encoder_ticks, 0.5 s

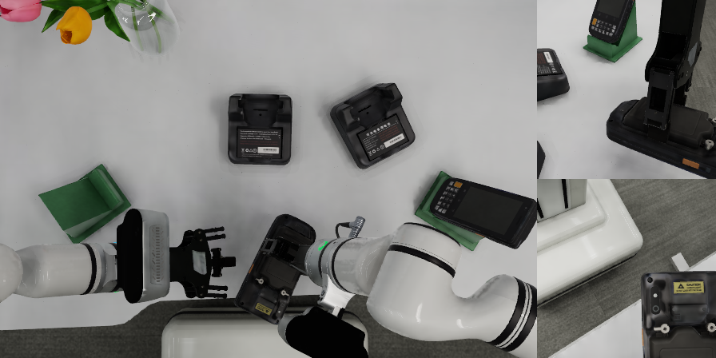R joints 41 104 -132 -88 -125 -73 90, 261 -34 104, 0 29 -96, 48 84 26, 55. L joints -32 -89 144 70 62 42 -88, 260 53 102, -2 -72 -69, -100 -2 5, 0. Camera 296 -4 878, 10 -1 -99, -3 -100 0
2519,3226,549,1046,626,1218,3077,55,1681,1038,3687,2839,2753,2523,1043,0

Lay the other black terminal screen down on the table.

2600,3230,475,1092,636,1225,2744,14,1670,1035,3694,2844,2775,2512,1061,0
